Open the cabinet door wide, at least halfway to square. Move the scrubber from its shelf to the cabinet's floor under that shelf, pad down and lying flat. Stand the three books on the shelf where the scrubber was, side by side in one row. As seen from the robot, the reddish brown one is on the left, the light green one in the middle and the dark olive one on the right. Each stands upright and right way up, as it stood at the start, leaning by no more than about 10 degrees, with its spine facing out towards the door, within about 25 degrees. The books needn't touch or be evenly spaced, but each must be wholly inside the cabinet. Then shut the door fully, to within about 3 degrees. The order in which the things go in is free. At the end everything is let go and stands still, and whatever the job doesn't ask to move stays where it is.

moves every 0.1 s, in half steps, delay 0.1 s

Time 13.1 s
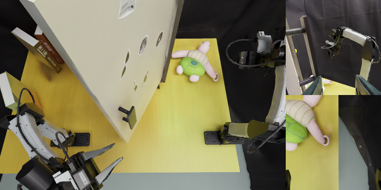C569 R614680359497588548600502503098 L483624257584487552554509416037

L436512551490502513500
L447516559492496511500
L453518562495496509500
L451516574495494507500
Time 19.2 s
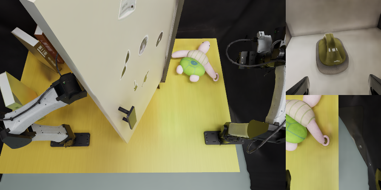C569 R614680359497588548600502503098 L466653360511520597599501488065

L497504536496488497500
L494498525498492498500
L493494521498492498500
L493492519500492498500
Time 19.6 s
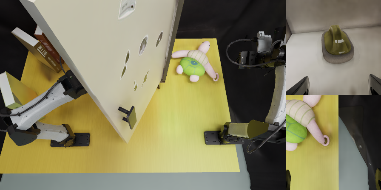C569 R614680359497588548600502503098 L466655365508522597600501492065

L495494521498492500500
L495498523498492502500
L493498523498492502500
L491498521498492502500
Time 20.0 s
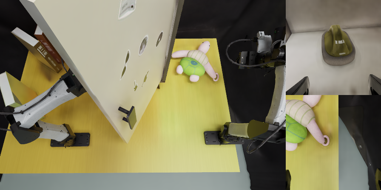C569 R614680359497588548600502503098 L467656367506523597600502494065

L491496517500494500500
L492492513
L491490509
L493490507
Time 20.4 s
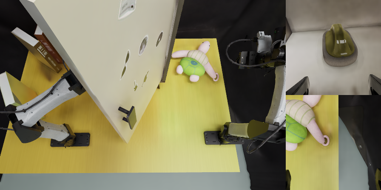C569 R614680359497588548600502503098 L467657368504524597600502495065

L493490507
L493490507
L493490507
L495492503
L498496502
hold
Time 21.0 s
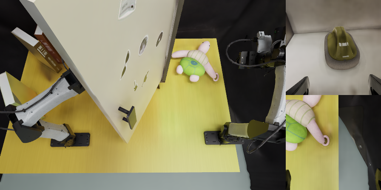C569 R614680359497588548600502503098 L466655369504523597600501496065

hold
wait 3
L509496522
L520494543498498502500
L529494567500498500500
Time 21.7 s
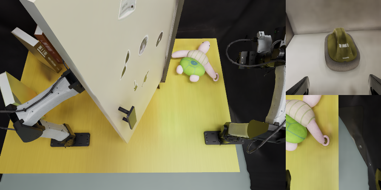C569 R614680359497588548600502503098 L467654372502523597600501498065

L536498576
L533502565500504500500
L525508564502506498500
L517516563502506498500
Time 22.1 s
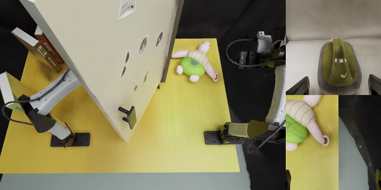C569 R614680359497588548600502503098 L470656384499524597600501501065

L510520560502506498500
L508522556502506500500
L509516548502506500500
L510510544
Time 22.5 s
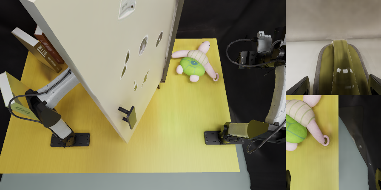C569 R614680359497588548600502503098 L469661393497525597600502503065

L512502532502506498460
L514496518504506499460
L513492506504506499460
L512496502502506500474
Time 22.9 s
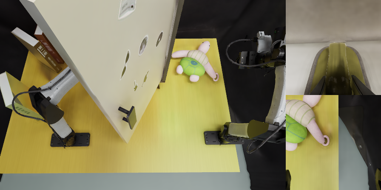C569 R614680359497588548600502503098 L469661397497525597600502503016

L512496502502506500484
L512496502502506500486
L510496501502504498486
L508496501502504498486
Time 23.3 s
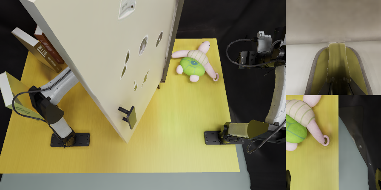C569 R614680359497588548600502503098 L470661397498525597600502501015

L503482490500500500490
L499468480498498502490
L498456471500498500490
L499454464500500500490
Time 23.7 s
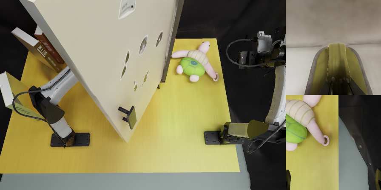C569 R614680359497588548600502503098 L470656397500523597600501500015

L496478469
L491488477
L484492484
L484490486
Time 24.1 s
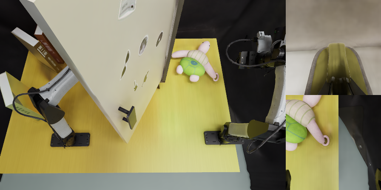C569 R614680359497588548600502503098 L472655395501524597600502499015

L486486486
L486486486
L488484486
L490484488
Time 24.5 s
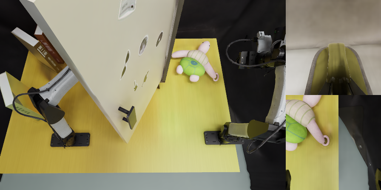C569 R614680359497588548600502503098 L471656394499525597600504500014

L491484491
L495488495
L498496498
L502504500
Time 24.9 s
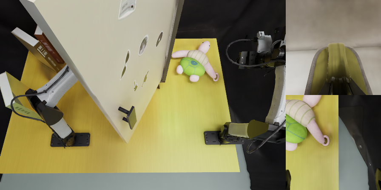C569 R614680359497588548600502503098 L470653393499524597600502501014

L504506503
L504506503
L504506503
L502506502
L502506502
L504506503
L502506502
L502506502
L502506502
L502506502
L502506502
L502506502
L502506502
L501504476
L501500452498502502490
L497494425498504502490
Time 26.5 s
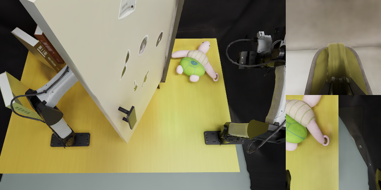C569 R614680359497588548600502503098 L471655391500525597600503499015

L485478407500504500490
L475472409
L472478411502500500490
L476488414500500502490
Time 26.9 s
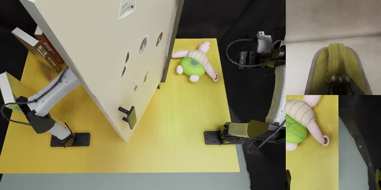C569 R614680359497588548600502503098 L471651376505524597600502494015

L481500410497502504490
L481502437
L477502436500500502490
L474504432500502502490
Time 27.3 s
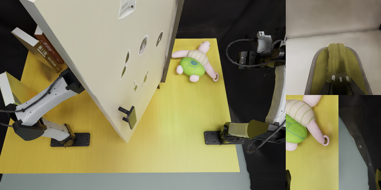C569 R614680359497588548600502503098 L471649364510524597599502490015

L474504417501504504490
L479498436
L472500439502500500490
L473508435502500502490
